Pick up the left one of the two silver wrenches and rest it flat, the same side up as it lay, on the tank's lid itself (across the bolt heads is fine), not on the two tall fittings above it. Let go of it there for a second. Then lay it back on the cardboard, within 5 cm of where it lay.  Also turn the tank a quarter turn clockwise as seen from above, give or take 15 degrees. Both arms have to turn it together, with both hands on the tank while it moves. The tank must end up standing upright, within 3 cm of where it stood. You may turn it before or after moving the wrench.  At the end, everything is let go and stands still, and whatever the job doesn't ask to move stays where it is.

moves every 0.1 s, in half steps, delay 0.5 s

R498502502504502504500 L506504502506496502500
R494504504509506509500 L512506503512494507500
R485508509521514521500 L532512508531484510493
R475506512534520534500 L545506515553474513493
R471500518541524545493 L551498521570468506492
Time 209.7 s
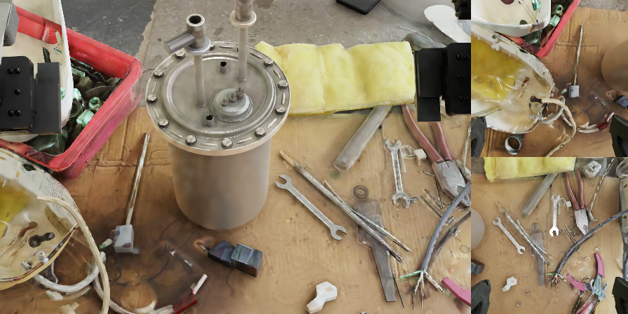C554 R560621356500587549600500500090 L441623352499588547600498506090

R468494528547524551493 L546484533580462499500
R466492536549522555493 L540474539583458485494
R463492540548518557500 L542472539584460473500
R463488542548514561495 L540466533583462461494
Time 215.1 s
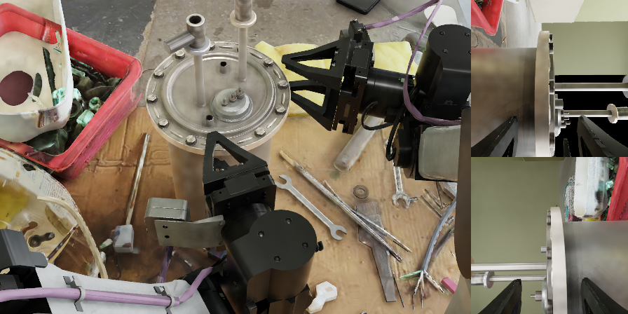C554 R515636380404501527501600499043 L495637352465499594500400500042

R500508502498500500482 L496500504500498502482
R500508502498500500482 L496502504500498502482
R500504502498500500487 L496502504500498502486
R500500500500500500489 L494500504500498500489
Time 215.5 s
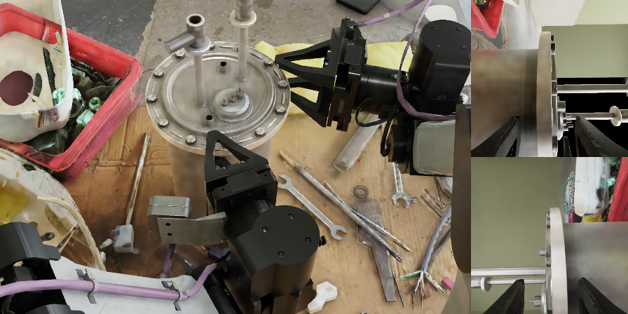C554 R513636380403501525501600499037 L495637353463499593500400500036

R500498500500500500490 L494498504500498500490
R500498500500500500495 L494498504500498500494
R500498500500500500495 L494498504500498500494
R500498500500500500495 L494498504500498502494
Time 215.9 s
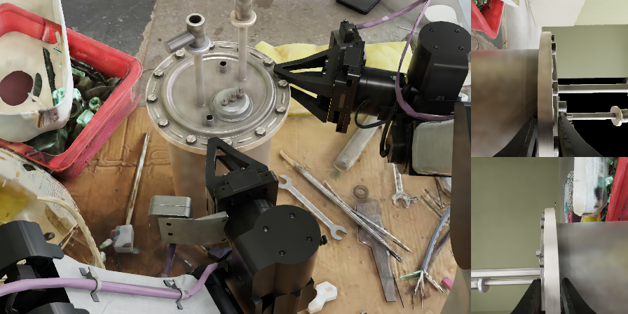C554 R513637380403502525501600497013 L495638354463499593501400500013

L494498504
L494498504
L494498504
L494498504
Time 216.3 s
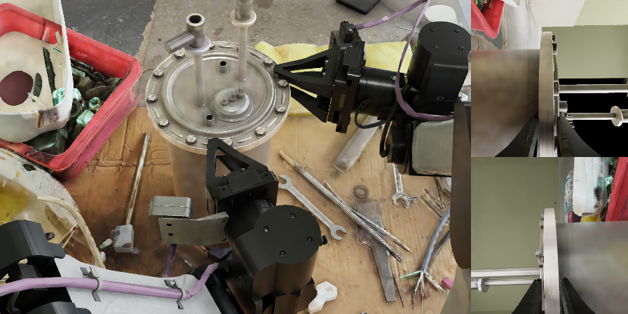C554 R513637381403502525501600497013 L495638354463499593500400500013

L494498504
L494498504
L496500502
L496500500
L496500500
L496500500
L496500500
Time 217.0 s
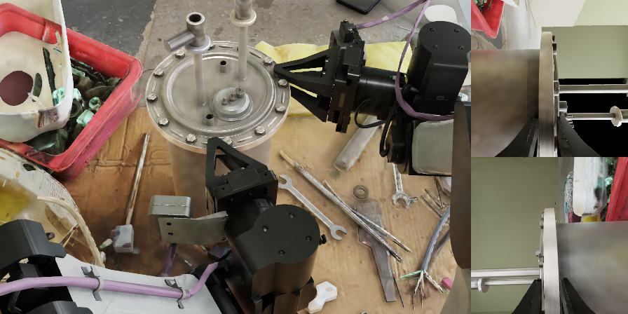C554 R513637381403502525501600496013 L495637354463499593500400499012

L496500500
L496500500
L496500500
L496500500
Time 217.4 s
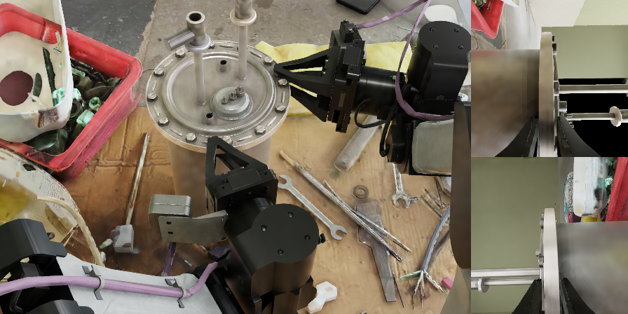C554 R513637381403502525501600496013 L495637354463499593501400499012

L496500500
R500498494502504500490 L494500500500502500490
R503498492502508500490 L492500499500506500490
R505500484502520498490 L484500501500518500490
R509500477502530498490 L480500503498530500490
R512500471502542500490 L476500504498540500490
R512500467502546500490 L477502509498546502490
R510500463502548498490 L479504511498550500490
R510500463502550498490 L481504513498552500490
R508500462502550498490 L483506515498554500490
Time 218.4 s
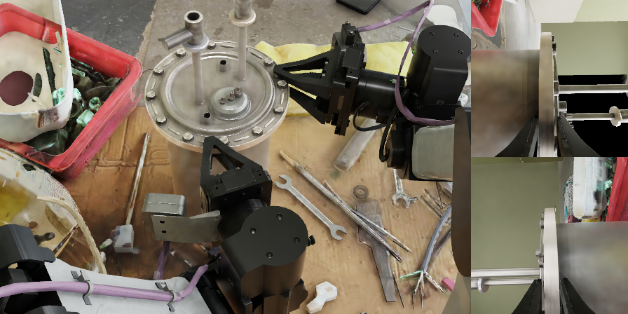C554 R513637380405502530501600496013 L493637354468499595501400499012

R508502462502550498490 L485508517496554500490
R506502464502550498490 L487508519496554500490
R504502464502550498490 L491510519494554500490
R502504462504550498490 L493510518494554500490
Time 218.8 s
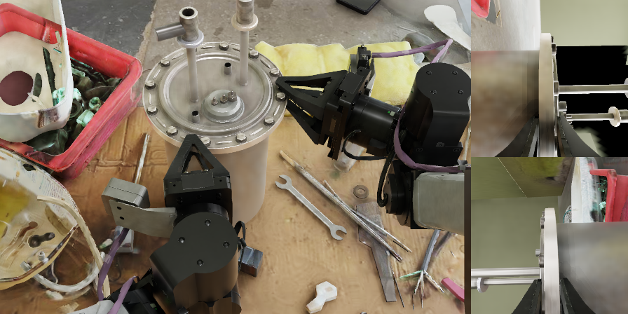C554 R514637375415503553500600496013 L488637355491499600501400499012

R500504462504550496490 L493508518496554500490
R498504464504552496490 L495504518496556498490
R498504466502554496490 L499502522496556498490
R498504468502554496490 L504500524496558498490
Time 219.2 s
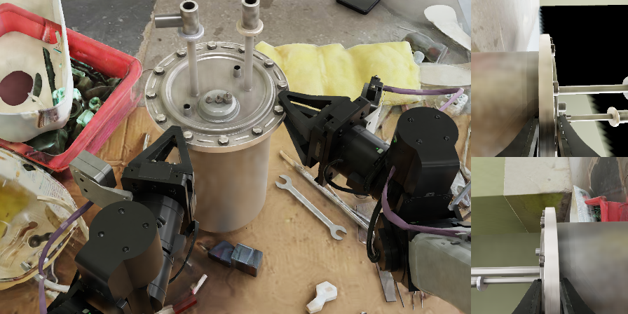C554 R514637369433504574500600495013 L484637357519499598500400499012

R500504468502556496490 L508500525496558498490
R498504468504556494490 L510500525496558498490
R494502470504554494490 L510500525496558498490
R490500473503554492490 L512500525496558498490
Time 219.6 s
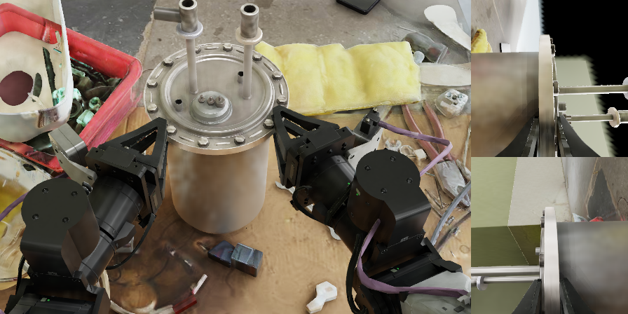C554 R512637363455504589499600495013 L480637360543499590500400499012

R488500473501554492490 L512506525492556497490
R488500473501552492490 L515506521492554497490
R490500473501550492490 L519506517492552497490
R494500476500544494490 L519504513494544498490
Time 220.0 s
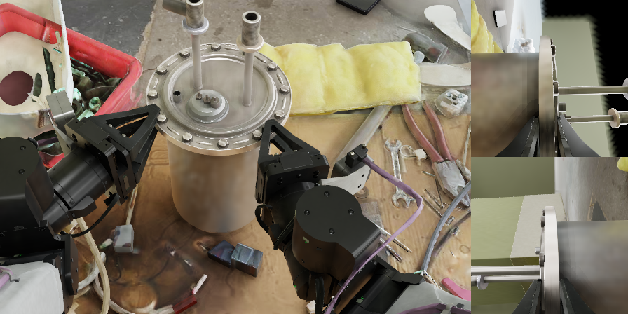C554 R510637359481503598497600496013 L478637365567499575500400499012

R497498478500540494490 L521504509492538497490
R501498482498530494490 L520504503492530497490
R503498486498524494490 L520504501492524497490
R507498488498516494490 L518504499492516496490
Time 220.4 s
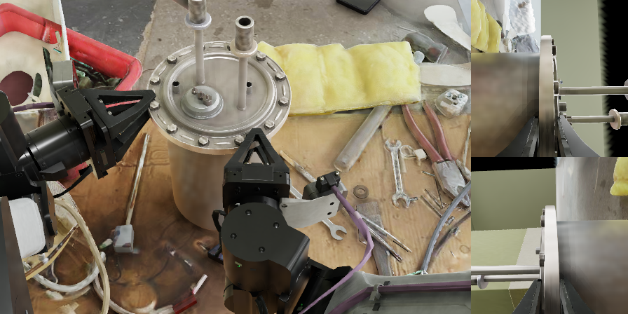C554 R506637356507503600498600498013 L477637370584500555500400500012

R507498490498512494490 L518504497492512496490
R507498490498510494532 L518502495492510497532
R508498493498510494532 L518502495492510497532
R508498493498508494523 L518502495492510497523
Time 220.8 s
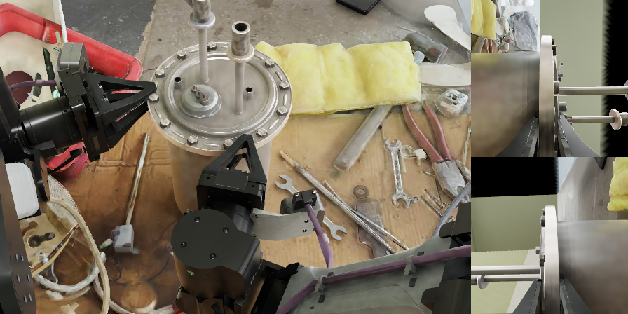C554 R503637354522502597497600499013 L477637373591500541500400499012

R514506495499510492500 L518500495490510495500
R514508495499510492500 L518500495488508495500
R514508495499510492500 L518500497486508495500
R519514479497502490500 L502502496486502495500
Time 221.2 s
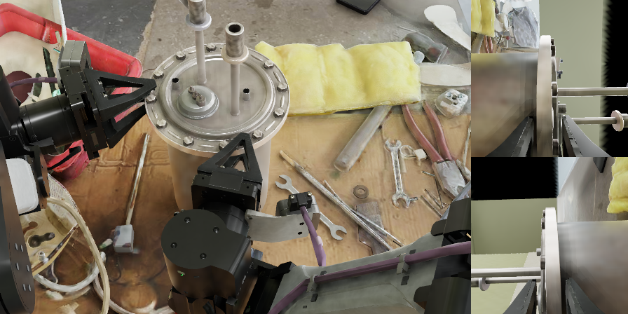C554 R502637353524502597498600499032 L477637373592500539500400499031

R524518463495492490500 L486502495486498495500
R543530447492486473500 L452496495486484493522
R558538444488486461500 L422488495486470493522
R560556464482492439500 L434468492486468493536
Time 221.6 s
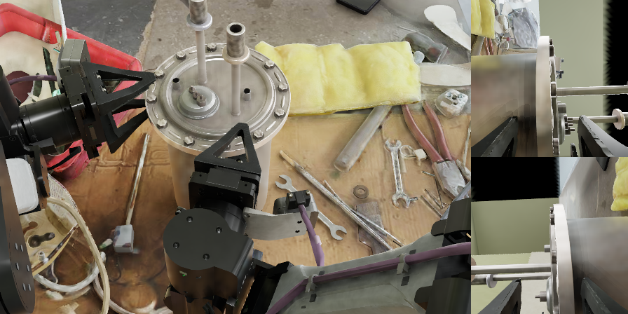C554 R502635353524501597496600500043 L477637373592499539501400496043

R555564485479500421500 L462446492487472491525
R550572505476502408500 L495452492487482491513
R547580513472502402500 L504470494483488489500
R547576519470498402500 L508494499479494487500
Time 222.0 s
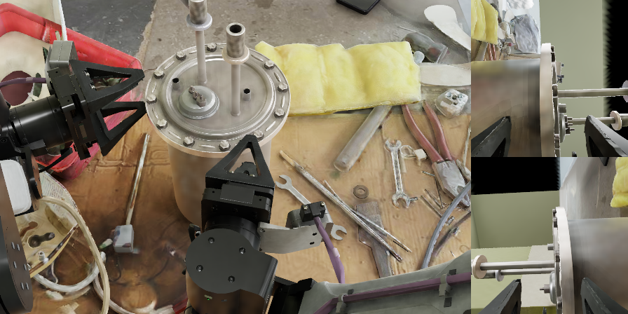C554 R505635347517501598497600500043 L471638374589500545501400497059

R545572521468496406500 L510506501479500487500
R543576523464492406500 L510508499481502487500
R539578524460490407500 L512506497483504489500
R537582524456486411500 L514506495483504489500
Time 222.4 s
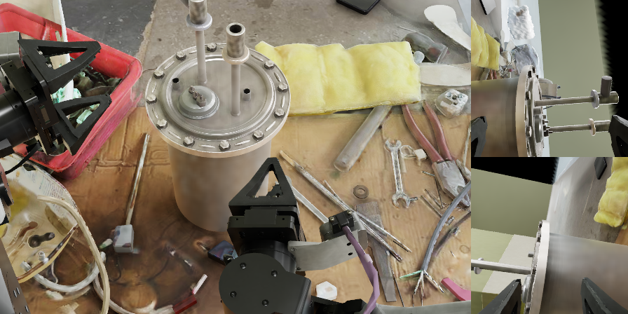C554 R512640345514504599525597493043 L463629373580499559504400493089

R537584524453484413500 L514506495483506489500
R535584524449478419496 L514504495485506489500
R533580524447476424500 L514502493485506489500
R531576522444470430495 L514502493487506489500
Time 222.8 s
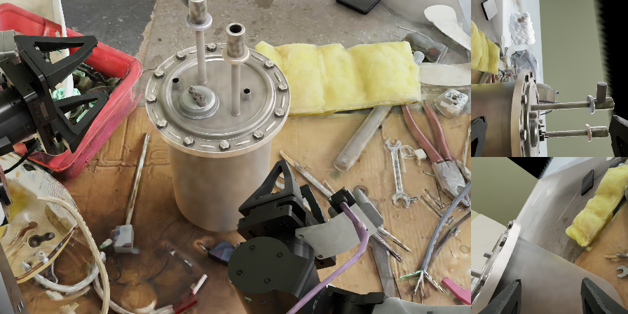C554 R518648350514512598563575482043 L462628374578499562503400495089

R529576520442466434500 L514502493487506489500
R527580514440460438500 L514502493487506489500
R526582508439456444500 L514504493487506491500
R522578501439450450500 L514504493487506491500
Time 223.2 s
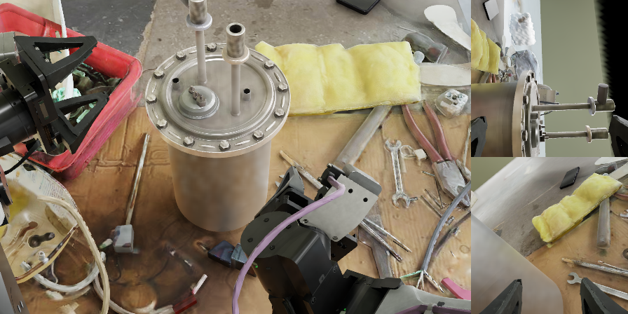C554 R523657354514526595585547475041 L462629374578499563502400496089

R520574497439444456500 L514504493487506491500
R516568495442438462500 L514502493487506491500
R513564491444432468500 L514502493487506491500
R507560486447428477500 L514502493487506491500
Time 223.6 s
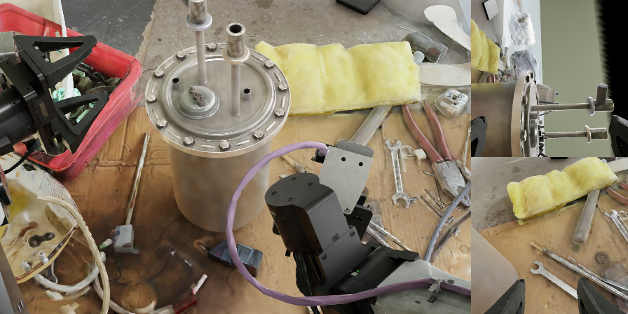C554 R528665360511547588597515480038 L462628374578499563502400496089

R501556484451424483500 L514502493487506491500
R495550484459422489500 L514500493489506491500
R493546480464424496500 L514500493489506491500
R491538477472432500500 L514500493489506491500
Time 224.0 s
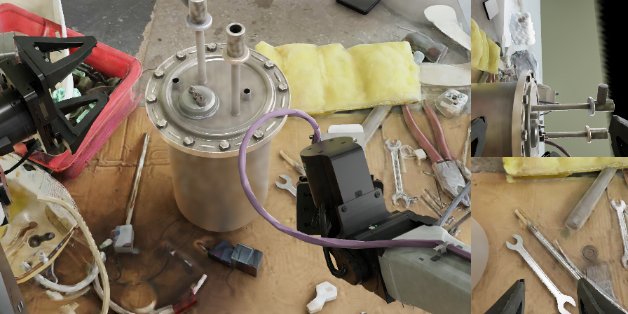C554 R532673362502567574600495502038 L462629374578499563502400497089

R491532477476442502500 L514500493489506491500
R489526477482456503500 L514500493489506491500
R491522477486468503500 L514500493489506491500
R496520476488480501500 L514500495489506491500
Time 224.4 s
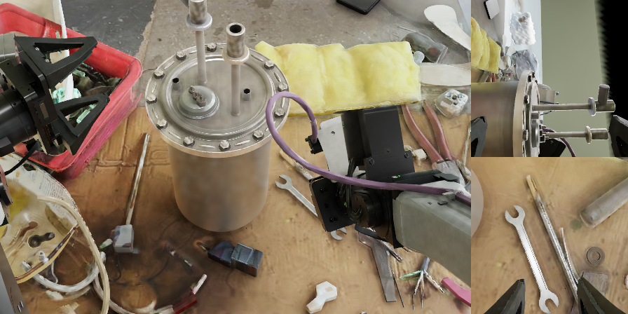C554 R534678364486581557593491536038 L462629374578500563502400497089

R501518478488490499500 L510500495492504494500
R503518482488496499500 L508500497494504496500
R505518484488498499500 L508500497
R507518484490500499500 L508500497
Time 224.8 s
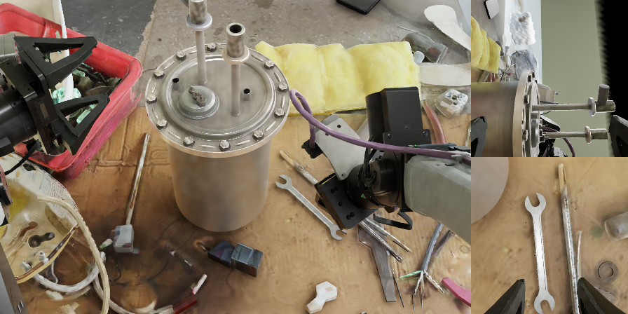C554 R533681365471585545580496559038 L462629374578500563501400498089

R509518485490502497500 L508500497
R509518485490502497500 L508500497
R507518484490502497500 L508500497
R507518484490502497500 L506500496
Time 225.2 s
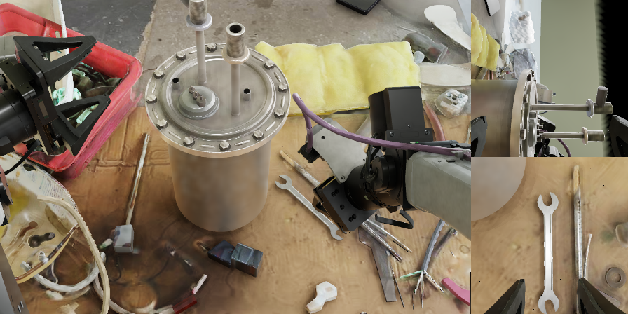C554 R532681364467585542576497565038 L462629374578500563499400501089

R507518484490502497500 L504500496
R509518485490502497500
R509518485490502497500
R507518486490502497500
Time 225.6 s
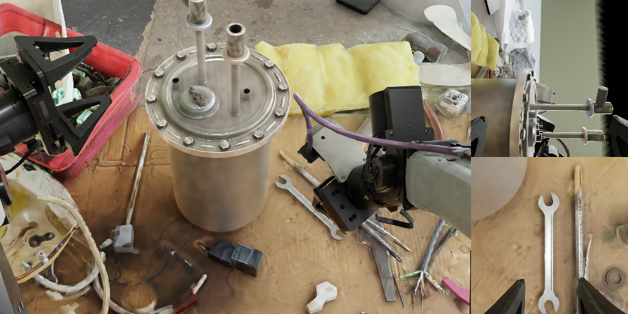C554 R532681364467585542576497565038 L462629374578500562498400502089

R507516486490502497500
R507516486490502497500
R507516486490504497500
R507514488492502497500
R507514490492502497500
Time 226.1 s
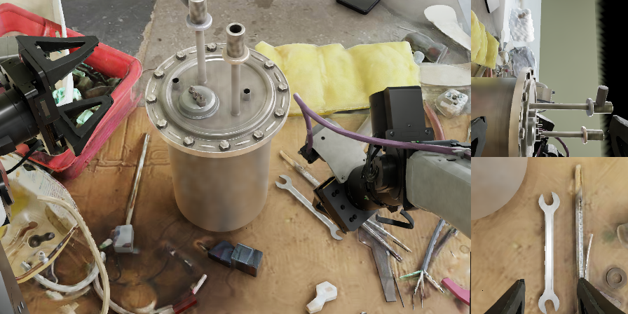C554 R532681363467585541575498566038 L463629374579500562498400502089

R507514490492504497500
R507514488492502497500
R507514490492502497500
R507514490492502497500
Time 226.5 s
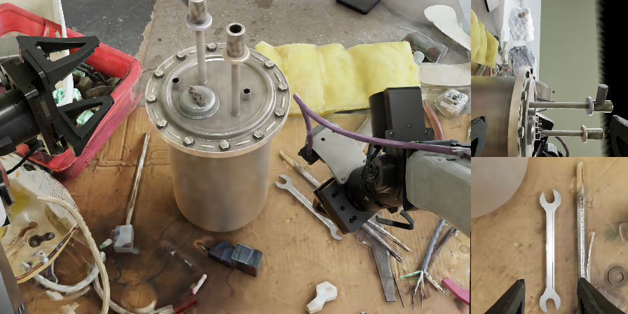C554 R532682363467585540575498566038 L463629373579500561498400502089

R507514490492504497500
R507512490492504497500
R507512490492502497500
R507512490492502497500
R507530490492504497500
R504546492494506498500
R504544492494506498500
R505548490494506498500
R506544494494508498500
R506546492494508498500
R507542488494508498500
R507538488494506498500
R507534490494506498500
